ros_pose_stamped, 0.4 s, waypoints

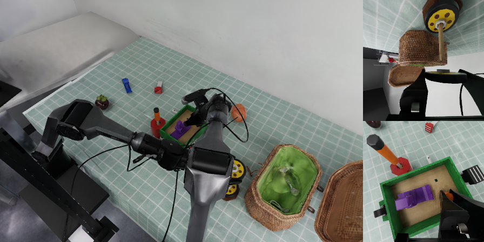R 426 -22 99, 19 46 -86, 93 -37 1, 16. L 298 -248 151, 57 -66 -50, 76 65 1, 76. Camera -67 -331 826, 49 38 -79, 61 -79 -1
right_pose: {position: {x: 0.4259, y: -0.0219, z: 0.0985}, orientation: {x: -0.799, y: -0.542, z: -0.217, w: 0.144}}
right_gripper: {position: 0.0164}
left_pose: {position: {x: 0.2979, y: -0.2485, z: 0.1511}, orientation: {x: 0.364, y: 0.785, z: -0.206, w: 0.457}}
left_gripper: {position: 0.0758}

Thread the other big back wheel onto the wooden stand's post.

right_pose: {position: {x: 0.4260, y: -0.0219, z: 0.0986}, orientation: {x: -0.798, y: -0.544, z: -0.215, w: 0.142}}
right_gripper: {position: 0.0073}
left_pose: {position: {x: 0.2974, y: -0.2504, z: 0.1394}, orientation: {x: 0.363, y: 0.787, z: -0.204, w: 0.455}}
left_gripper: {position: 0.0650}
